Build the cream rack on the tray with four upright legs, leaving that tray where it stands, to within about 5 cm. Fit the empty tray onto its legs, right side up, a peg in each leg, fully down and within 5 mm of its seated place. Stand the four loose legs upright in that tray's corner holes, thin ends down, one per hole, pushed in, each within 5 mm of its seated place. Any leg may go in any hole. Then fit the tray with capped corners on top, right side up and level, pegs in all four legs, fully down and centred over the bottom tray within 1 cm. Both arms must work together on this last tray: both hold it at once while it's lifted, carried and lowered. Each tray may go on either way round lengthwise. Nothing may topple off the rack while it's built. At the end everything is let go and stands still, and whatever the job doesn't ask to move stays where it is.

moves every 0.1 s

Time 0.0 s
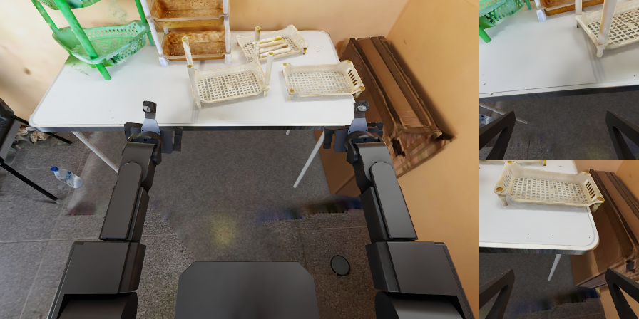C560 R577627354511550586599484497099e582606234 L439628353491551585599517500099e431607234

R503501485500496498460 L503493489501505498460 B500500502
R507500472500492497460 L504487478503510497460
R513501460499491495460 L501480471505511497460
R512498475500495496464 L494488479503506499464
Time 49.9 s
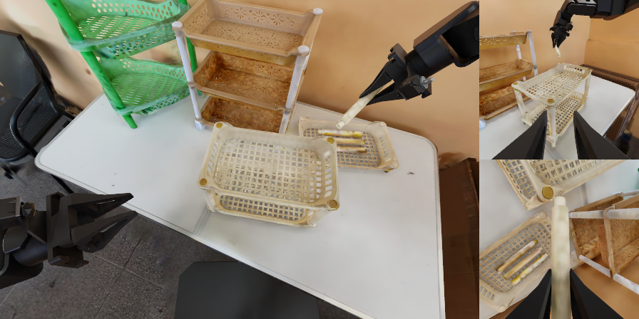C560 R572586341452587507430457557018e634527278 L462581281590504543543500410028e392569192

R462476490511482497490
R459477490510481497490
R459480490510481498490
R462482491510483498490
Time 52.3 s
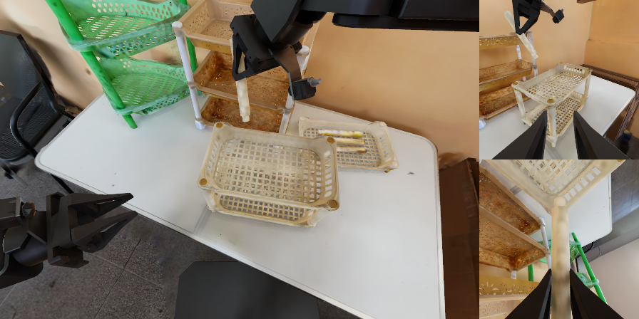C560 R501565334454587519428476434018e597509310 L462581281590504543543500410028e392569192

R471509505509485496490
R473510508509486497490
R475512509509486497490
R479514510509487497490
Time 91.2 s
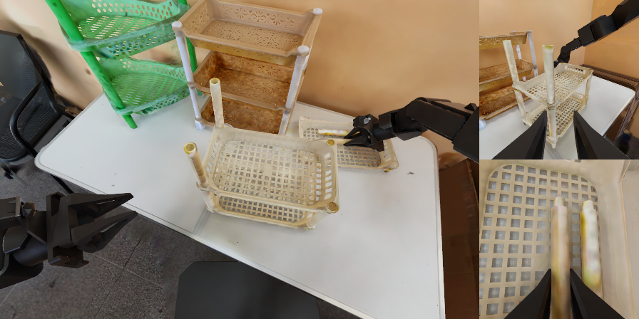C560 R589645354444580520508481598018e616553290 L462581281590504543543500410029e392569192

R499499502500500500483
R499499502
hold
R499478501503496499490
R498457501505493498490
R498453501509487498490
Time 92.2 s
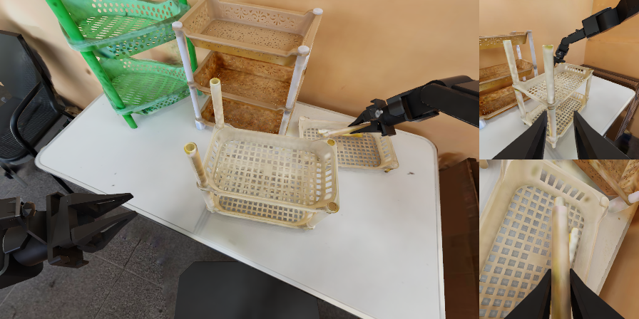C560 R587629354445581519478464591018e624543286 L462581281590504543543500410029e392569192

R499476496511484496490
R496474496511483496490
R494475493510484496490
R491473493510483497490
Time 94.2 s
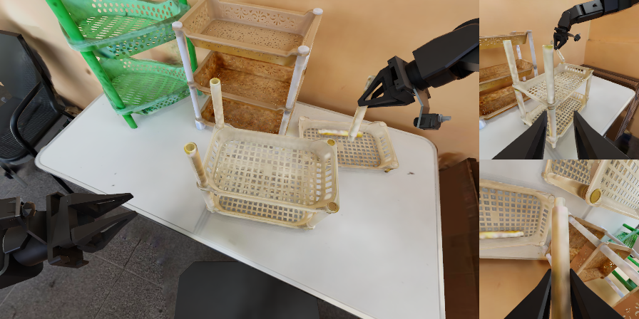C560 R570587339451585518413455479018e638519273 L462581281590504543543500410029e392569192

R485477487511484498490
R486480486510484496490
R487479488511484496490
R484481488511483497490
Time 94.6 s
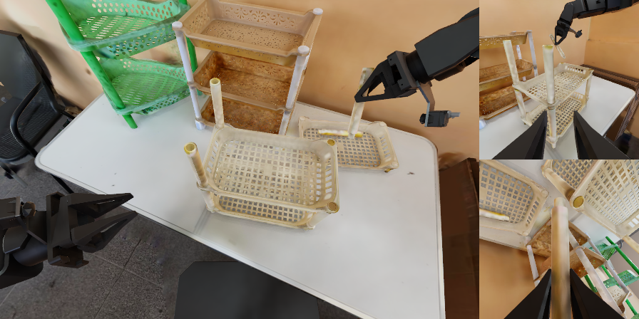C560 R564580336451585519419464453018e639517272 L462581281590504543543500410029e392569192

R486485486510484496490
R486487486510485496490
R484487487510484496490
R484490487510483496490
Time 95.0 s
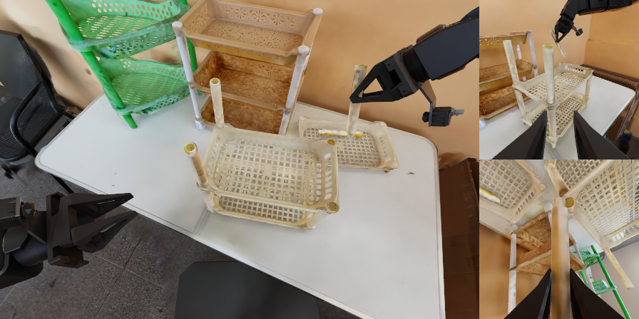C560 R559576332452585521430477432018e639515272 L462581281590504543543500410029e392569192

R483491488510483496490
R481494488510483496490
R479496489510484496490
R486497492506490498490
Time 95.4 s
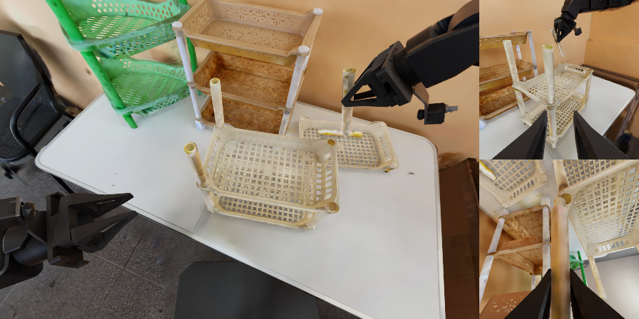C560 R553575329453586522445491417018e637515274 L462581281590504543543500410029e392569192

R490501493503493499490
R493504496504494499490
R493507496503494499490
R493507495502495499490
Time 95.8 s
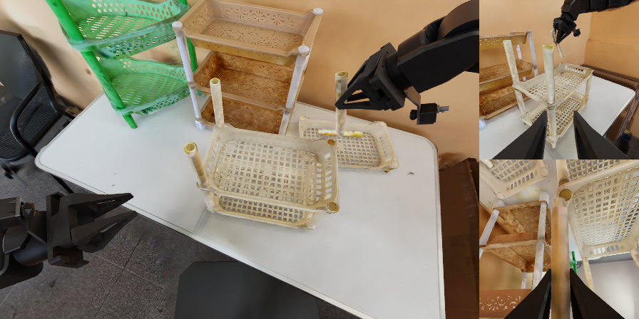C560 R551576329453585523451497413018e636515276 L462581281590504543543500410029e392569192

R494507495502496499490
R494509494501496499490
R494509493501495499490
R494507493501496499490
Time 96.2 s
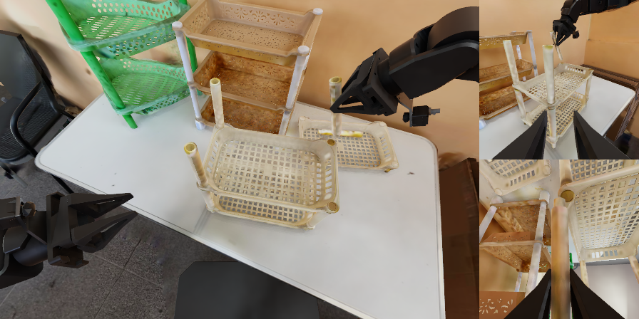C560 R549578328453585524455500410018e636516277 L462581281590504543543500410029e392569192

R497504495
R497502495
R498502495
R498502495
R498502495
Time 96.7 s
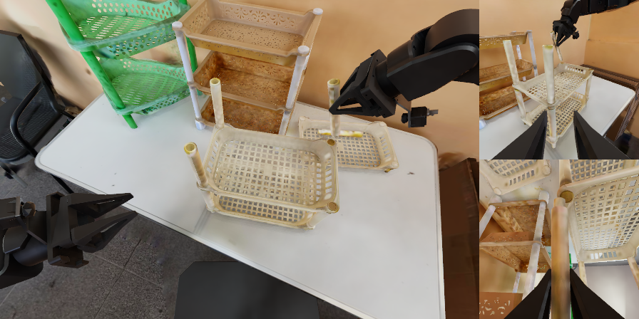C560 R549578328453585524456501410018e635516277 L462581281590504543543500410029e392569192

R498502496
R499502497
hold
hold
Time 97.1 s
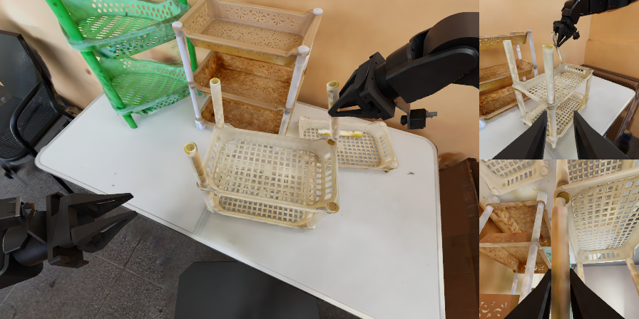C560 R548579327453585523457500410018e635516278 L462581281590504543543500410029e392569192

hold
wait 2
R499502498498501497490
R497504497497502495490
R494502497498500496490
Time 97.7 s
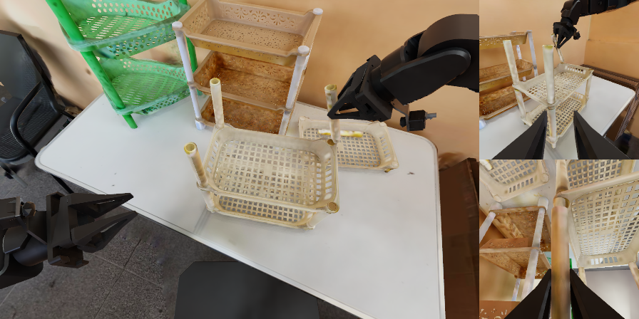C560 R548581326457588522455501411018e634517279 L462581281590504543543500410029e392569192

R495501498
R499503500
R500504501
R500504501
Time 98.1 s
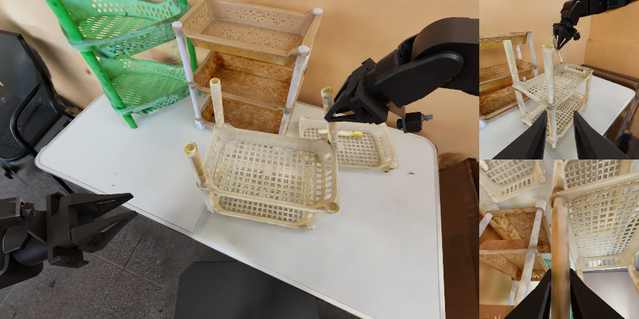C560 R547582326458588521456501410018e634517280 L462581281590504543543500410029e392569192

R500503501
R501502501
R501502501
R501502501
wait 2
R499503501
R497504503
R496504503
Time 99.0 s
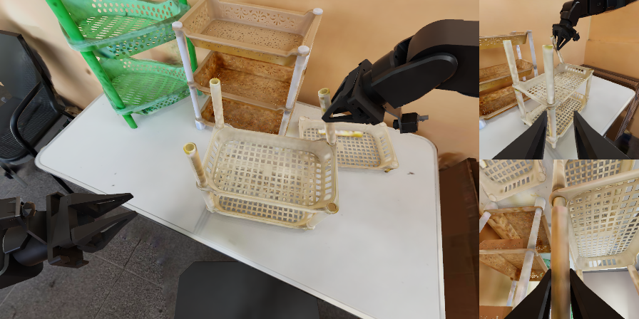C560 R546582326458588521456501410018e633517281 L462581281590504543543500410029e392569192

R496503503
R499501503
R500499503
R500499503
R500499503
R500499503
R501499503
R501499502
R501499502
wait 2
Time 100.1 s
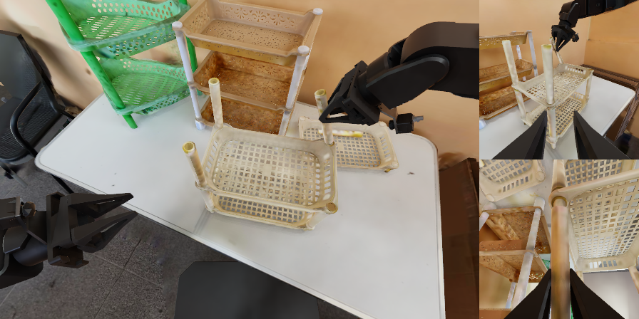C560 R545583327458588521456500410018e632518282 L462581281590504543543500410029e392569192

hold
hold
R503499499503500505490
R506498498505500510490
R514501493504501512490
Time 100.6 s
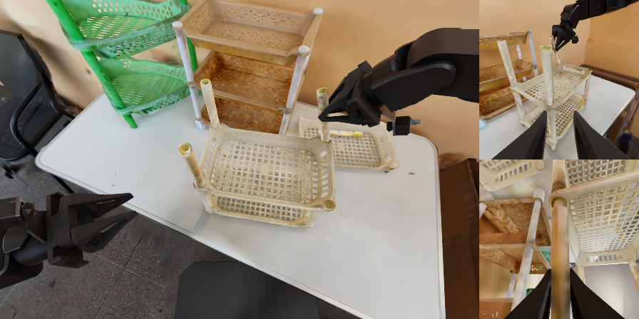C560 R546583327449582525457501410018e634519279 L462581281590504543543500410029e392569192

R515501492505501513490
R514501491504501512490
R512501491503501509490
R509500493503501508490
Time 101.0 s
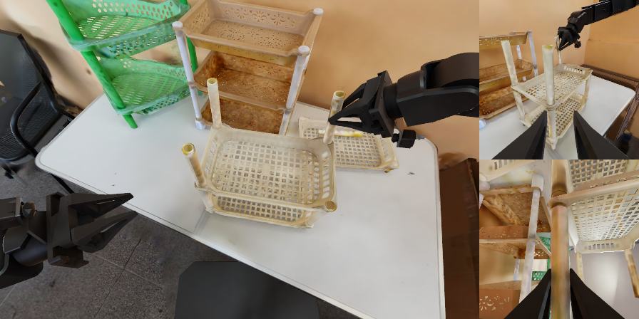C560 R549583325438572530456500410018e639520271 L462581281590504543543500410029e392569192

R508500494503500508490
R509500494503500507490
R510500495503501507490
R509500496502501505490
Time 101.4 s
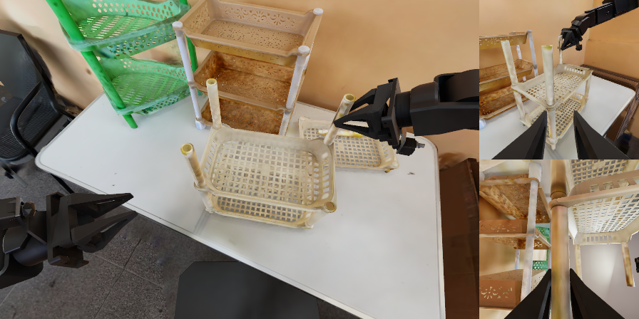C560 R552582324429562534457499410018e642521266 L462581281590504543543500410029e392569192

R506501497
R503500499
R502500499
R502500499
R502500499
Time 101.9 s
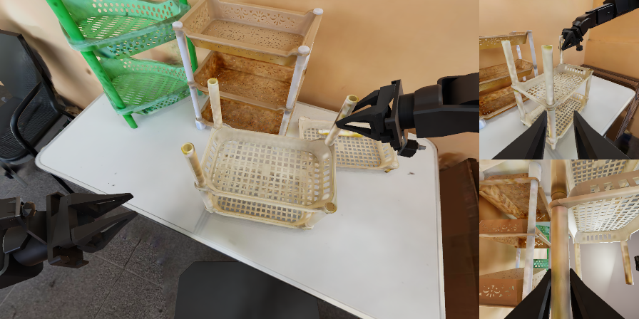C560 R552582323429561534456499410018e643521264 L462581281590504543543500410029e392569192

R502500499
R502500499
hold
hold
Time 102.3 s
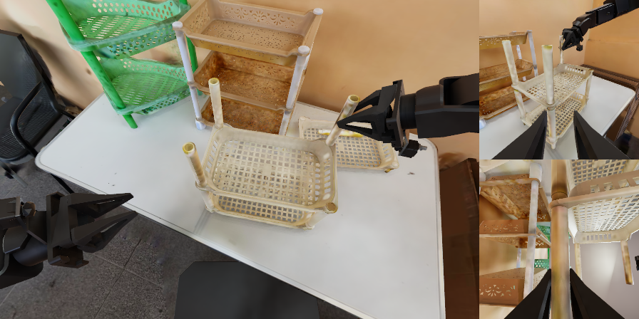C560 R553582323429561534456499410018e643521264 L462581281590504543543500410029e392569192

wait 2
R500500499500500500514 L506499487
R500500499500500500514 L513498474
R500500500500500500512 L519497464
R498499500 L515495474
